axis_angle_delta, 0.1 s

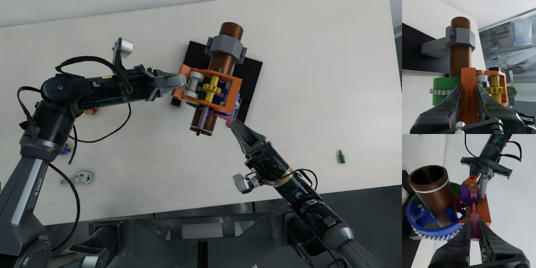R 318 -93 240, 78 63 -1, 1 1 100, 11. L 429 32 241, 22 -86 -45, -18 -49 85, 20. Camera 296 -17 696, 2 1 -100, -5 -100 -1

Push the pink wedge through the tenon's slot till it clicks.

right position: 0.1 0.2 0.1; rotation: -0.82 0.08 0.57 0.8; gripper: 0.0
left gripper: 0.0
